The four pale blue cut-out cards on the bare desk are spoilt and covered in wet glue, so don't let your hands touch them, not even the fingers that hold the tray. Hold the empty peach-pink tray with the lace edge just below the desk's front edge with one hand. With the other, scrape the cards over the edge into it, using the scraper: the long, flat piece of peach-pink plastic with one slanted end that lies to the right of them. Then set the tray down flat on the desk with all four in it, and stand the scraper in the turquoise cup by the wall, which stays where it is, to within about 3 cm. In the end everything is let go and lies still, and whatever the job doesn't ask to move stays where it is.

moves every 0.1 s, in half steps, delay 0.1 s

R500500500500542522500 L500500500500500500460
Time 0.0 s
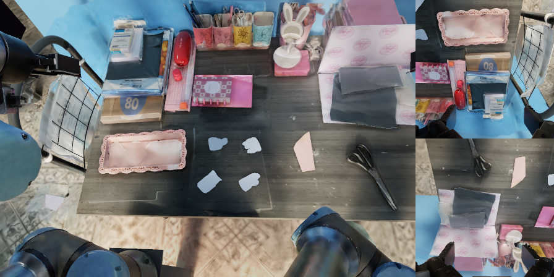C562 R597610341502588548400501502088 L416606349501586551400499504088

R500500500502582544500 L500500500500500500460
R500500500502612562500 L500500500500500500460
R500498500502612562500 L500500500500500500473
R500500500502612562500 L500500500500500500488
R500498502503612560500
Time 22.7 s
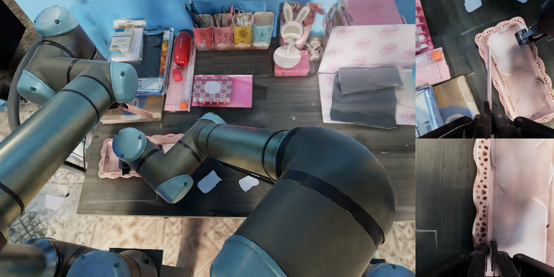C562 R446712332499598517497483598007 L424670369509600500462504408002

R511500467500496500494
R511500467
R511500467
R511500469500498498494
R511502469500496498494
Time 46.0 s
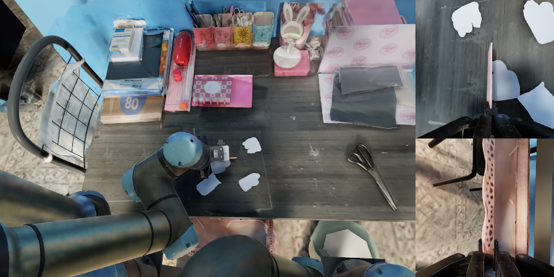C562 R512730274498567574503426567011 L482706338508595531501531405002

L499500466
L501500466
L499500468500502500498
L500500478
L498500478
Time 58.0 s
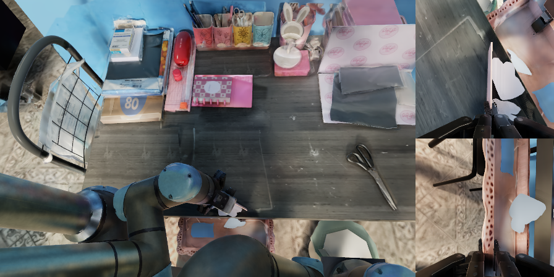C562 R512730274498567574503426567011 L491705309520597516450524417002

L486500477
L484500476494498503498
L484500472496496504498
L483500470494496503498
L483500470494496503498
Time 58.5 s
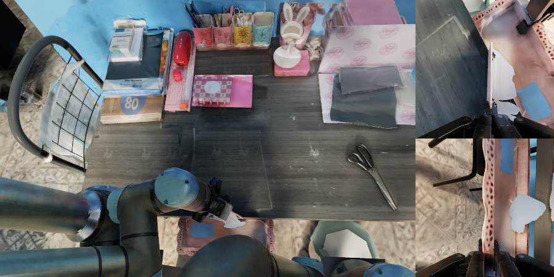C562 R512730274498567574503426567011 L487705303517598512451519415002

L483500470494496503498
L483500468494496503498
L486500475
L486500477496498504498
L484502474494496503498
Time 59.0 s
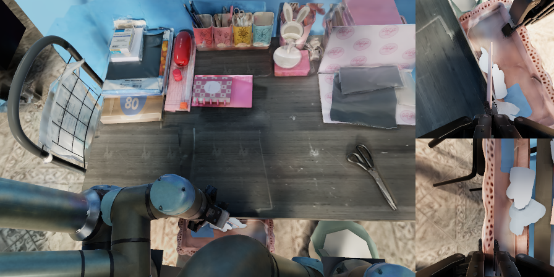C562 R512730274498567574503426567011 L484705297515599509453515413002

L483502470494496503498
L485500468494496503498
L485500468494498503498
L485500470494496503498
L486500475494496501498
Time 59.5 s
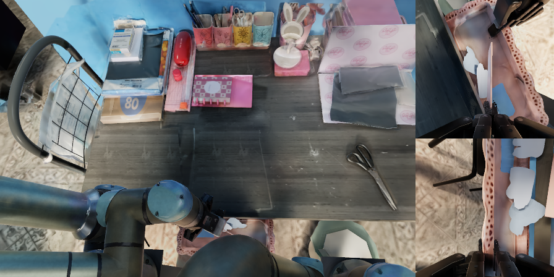C562 R512730274498567574503426567011 L481705290512599504455509411002

L491490485
L496478496
L501470508
L503470514498500502498
L502472518
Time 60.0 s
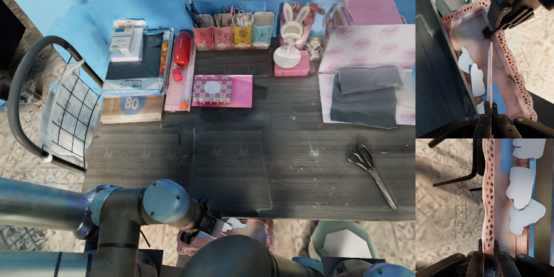C562 R512730274498567574503426567011 L479701288511599502457507410002

L504474518496500504498
L504474518
L503480516
L501488510
L500496504
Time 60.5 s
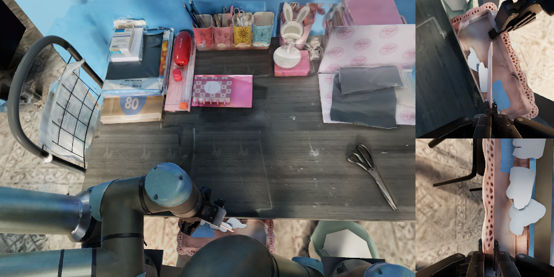C562 R512730274498567574503426567011 L480696292510600500457504410002

hold
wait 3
L500500500502548500498
L500500500508594499498
L500500500512628499498
L500500500512626499498
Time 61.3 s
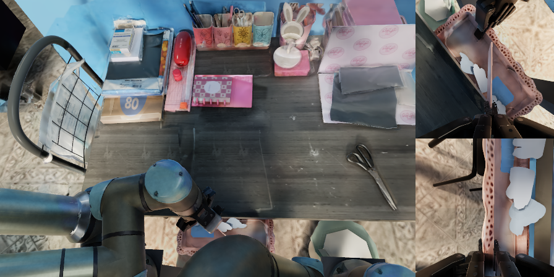C562 R512730274498567574503426567011 L480695292510600499427506432002

L498502500512628501498
L498502500512628499498
L500500500508582499498
L500502500504534500498
hold
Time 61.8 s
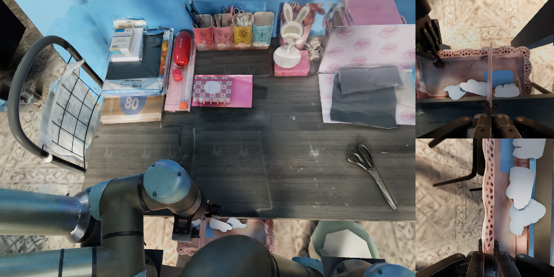C562 R512730274498567574503426567011 L480695292510600499401510512002

hold
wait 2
L505496507500500498498
L524482526505502494498
L551462557511504487498
L576444593518508484498
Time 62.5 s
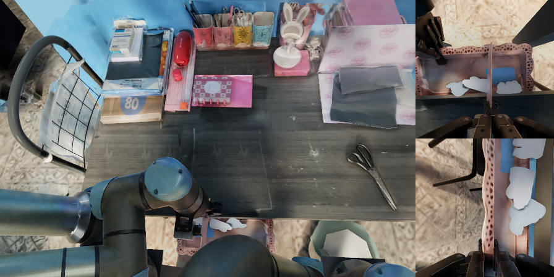C562 R512730274498567574503426567011 L483693295511599501401511513002

L591432631524510480498
L595424667532510481498
L588422701540510482498
L572424729543508486498
L547430753547506490498
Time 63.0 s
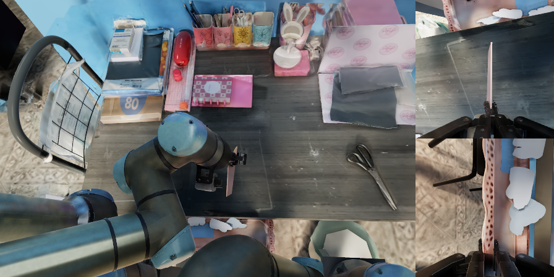C562 R512730274498567574503426567011 L503677330527594523405521524002

L518438763549502496498
L486448762550500503498
L460460745547498508498
L440472719541498512498
L433482681535496513498
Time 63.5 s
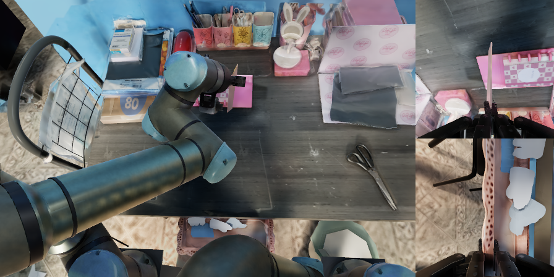C562 R512730274498567574503426567011 L503665388527579555406511532002

L439488637525496510498
L458494583515496507498
L481498536506498503498
L495500508
hold
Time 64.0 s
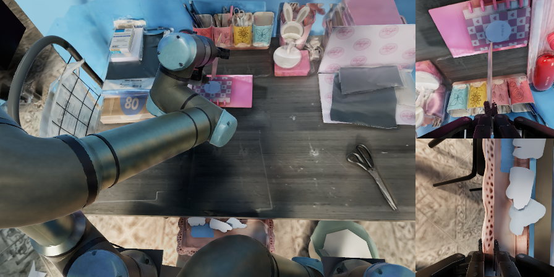C562 R512730274498567574503426567011 L493662411521571567405500530002

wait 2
R499500488
R498500478
R497500468
R497500468
R497498468
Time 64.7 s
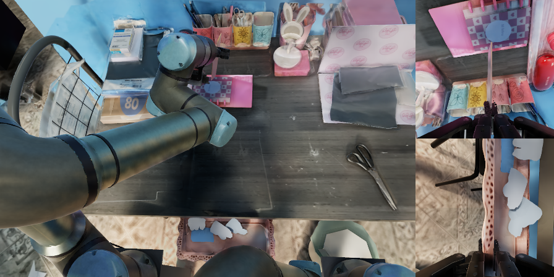C562 R512730271499567574503426567011 L493662411521571567405500530002

R497498470
R497498468
R498500478
R498492480
R498486482
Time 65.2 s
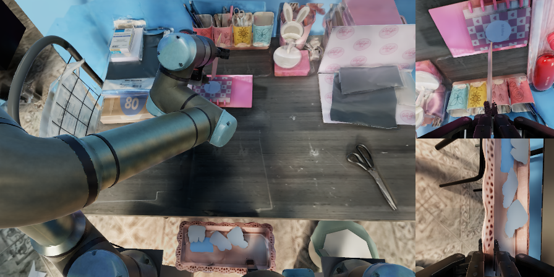C562 R512730264499567574503426567011 L493662411521571567405500530002

R497474484
R497470494
R500466500
R500466500
R502466500
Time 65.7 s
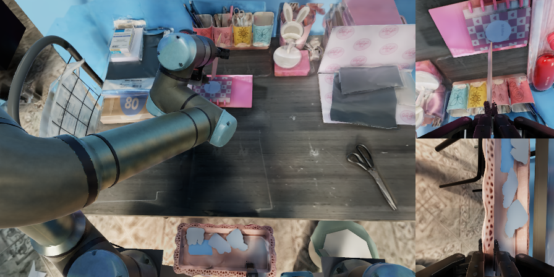C562 R511724261498567574503426567011 L493662411521571567405500530002

R500466500
R500476500
R500476500
R502474500
R500466500
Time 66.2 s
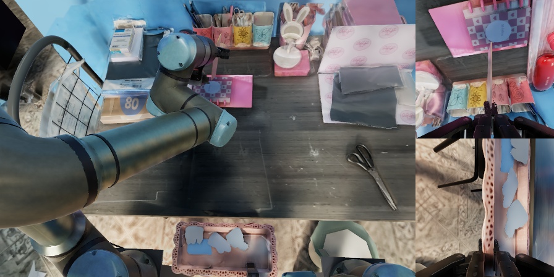C562 R511719261499567574503426567011 L493662411521571567405500530002

R500466500
R500466500
R498466500
R498476500
R498488500
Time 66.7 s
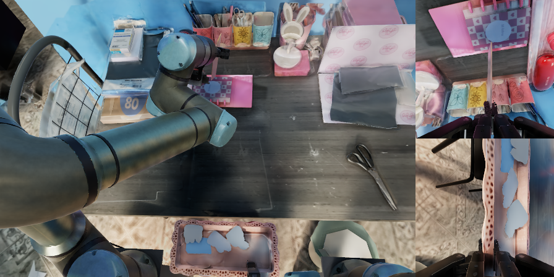C562 R512711261499567574503426567011 L493662411521571567405500530002

hold
hold
hold
R499494512
R498490522498500502490
R500490522
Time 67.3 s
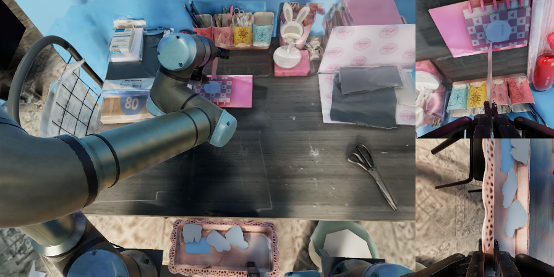C562 R511709262498567574503426567011 L493662411521571567405500530002

R500496522
R500498526
R501500534496500498490
R501498532
R499498532
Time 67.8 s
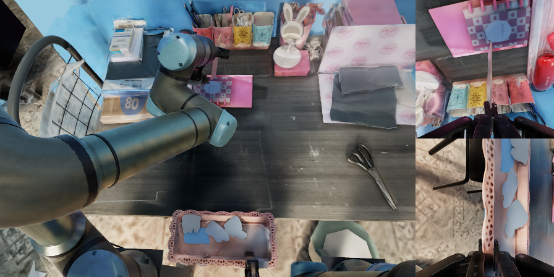C562 R511708268498568573503427568011 L493662411521571567405500530002

R497498532498500500490
R499500532496500500490
R501500528
R499500528496500500490
R499500530
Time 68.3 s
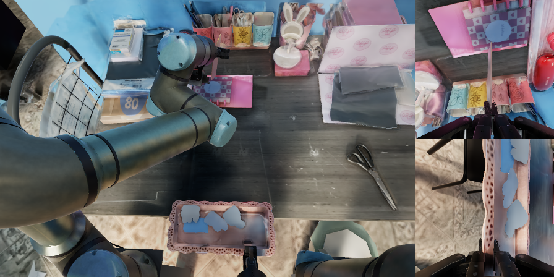C562 R510707275498570571503429570011 L493662411521571567405500530002

R499500532496500500490
R501498532
R499498532496500500490
R499498532
R499500532496500500490
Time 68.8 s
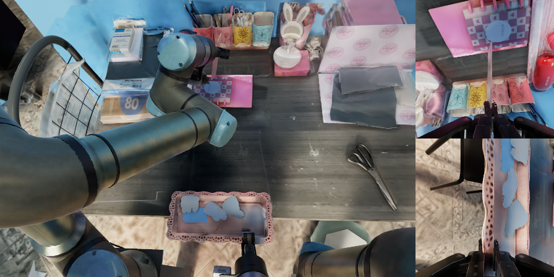C562 R509706283498572570503430572011 L493662411521571567405500530002

R499500530
R501500530496500500490
R501502528496500500490
R503500532494500499490
R503500530
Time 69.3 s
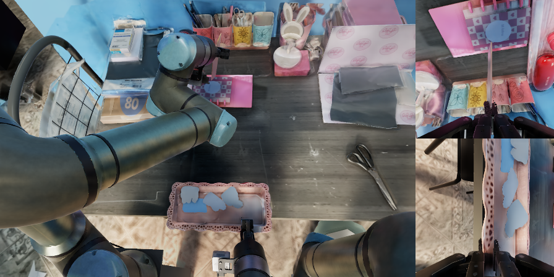C562 R509706290498574568503432574011 L493662411521571567405500530002

R503500532494500499490
R502502524
R502500526496500502490
R502500526496500502490
R501500528
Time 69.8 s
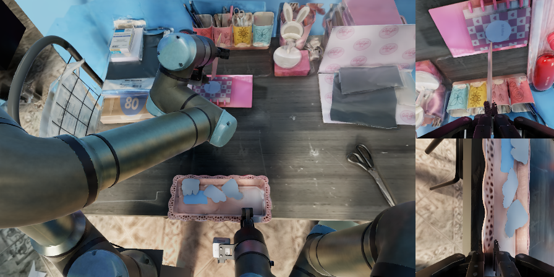C562 R509706296498575566503435576011 L493662411521571567405500530002

R502500524496500500490
R500500524
R502500522496500500490
R500500520
R501500514
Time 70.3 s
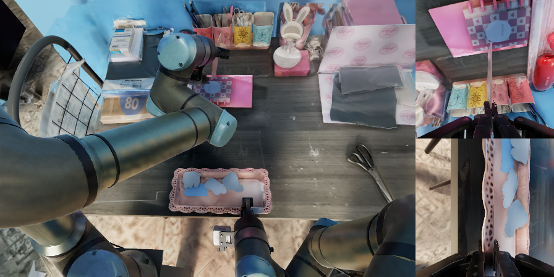C562 R510706302498577563503437578011 L493662411521571567405500530002

R501502512
R501504512498500500490
R501504512
R499504512496500500490
R501504510
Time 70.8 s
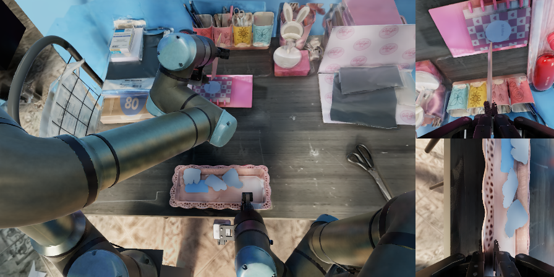C562 R510707304498578562503438578011 L493662411521571567405500530002

R501504510
R501504508
R501504508498500502490
R499502508
R499502506
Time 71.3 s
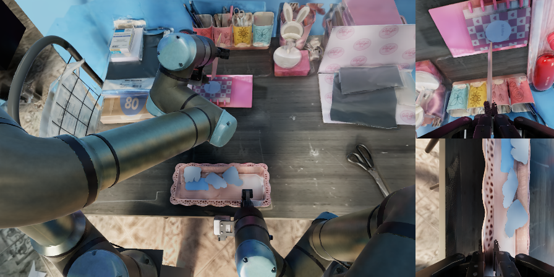C562 R510707306498579561503439579011 L493662411521571567405500530002

R500502504
R502502504
R500504504
R500504504
R500506502
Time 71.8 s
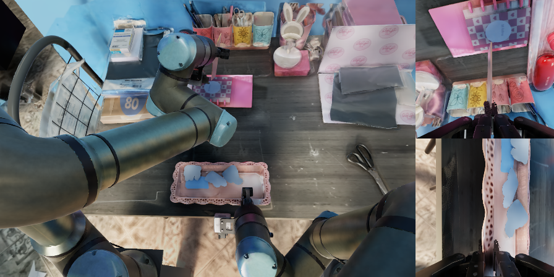C562 R510708308497579561504439579011 L493662411521571567405500530002

R500504504
R500506502
R502506504
R502506502
R502506502
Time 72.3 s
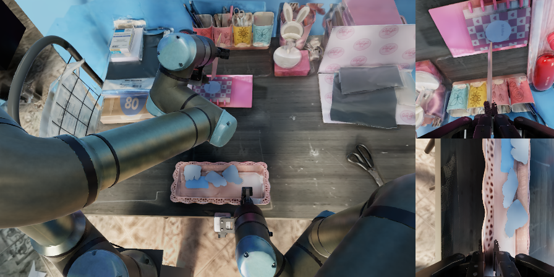C562 R510709308497579561504439579011 L493662411521571567405500530002

R500506500
R500504500
hold
hold
hold
R500500500498500500514
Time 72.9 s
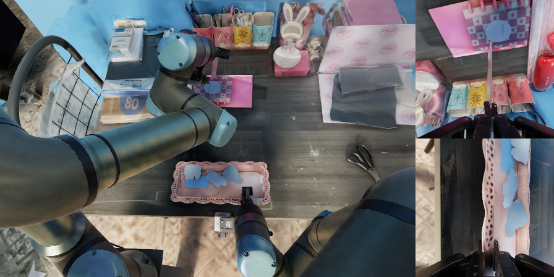C562 R510709309497579561504439579011 L493662411521571567405500530002

R500500500498500500512
R501500494498500500512
R499500488
R500500480
R500500478
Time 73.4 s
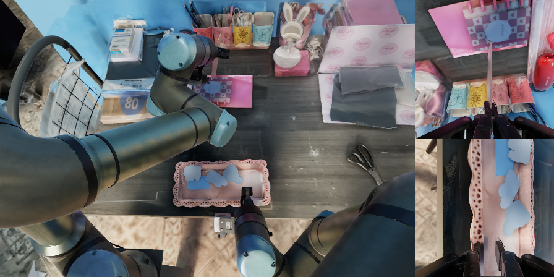C562 R510709308497580560504440580023 L493662411521571567405500530002

R502500480
R502500480
R502500480
R500498480
R500490480
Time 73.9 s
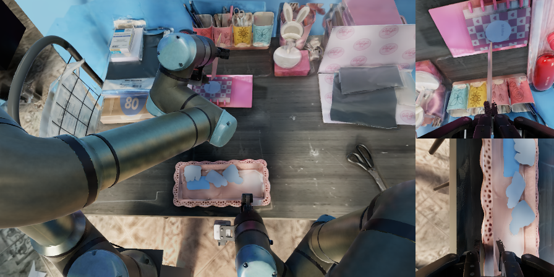C562 R510709303497580560504440580023 L493662411521571567405500530002

R502480478
R502474478
R502472478
R502474480
R502472480
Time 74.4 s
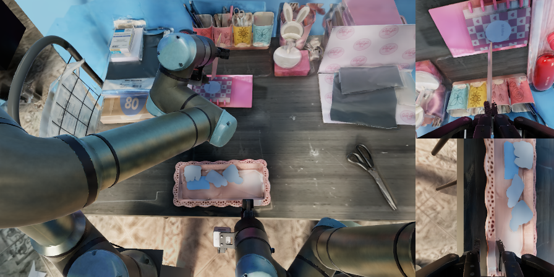C562 R510705298497580560503440580023 L493662411521571567405500530002

R502474480
R500472480
R499482488
R500490496
hold
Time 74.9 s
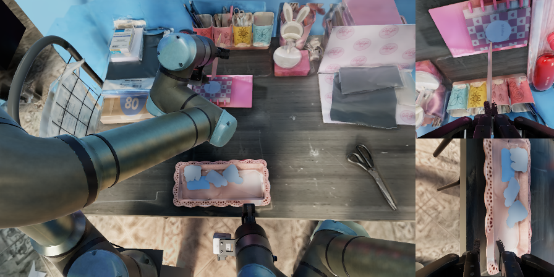C562 R510700295497580560504440580023 L493662411521571567405500530002

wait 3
L509496511502502498498
L535488539506506497498
L569478579513510491498
L598472615517516486498
L612470639524518482498
L617474653528522482498
